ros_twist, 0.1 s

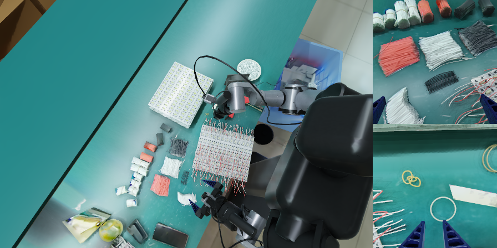R 352 -190 39, 25 0 -97, 2 -100 1, 21. L 256 225 132, 83 -10 -55, -13 -99 -1, 103. Camera 314 228 1143, 13 -24 -96, -87 -49 0

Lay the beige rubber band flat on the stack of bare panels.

right_twist: {linear: {x: 0.006, y: -0.001, z: -0.020}, angular: {x: 0.00, y: 0.00, z: 0.00}}
right_gripper: {position: 0.019}
left_twist: {linear: {x: 0.000, y: 0.000, z: 0.000}, angular: {x: 0.00, y: 0.00, z: 0.00}}
left_gripper: {position: 0.103}
